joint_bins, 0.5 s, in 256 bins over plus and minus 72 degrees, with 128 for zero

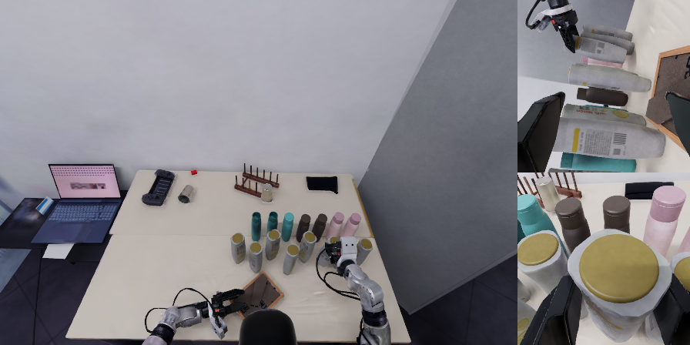R joints -32 -56 -18 -14 78 65 -19, 372 -257 195, 91 11 -41, 9 -99 -7, 44. L joints -18 71 -30 0 37 -57 22, 219 75 123, 25 -97 -3, -19 -2 -98, 75. Camera -43 44 1009, 69 -4 -72, -4 -100 2

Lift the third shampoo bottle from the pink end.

160 138 94 122 145 128 159 46 126 130 119 129 110 126 118 235
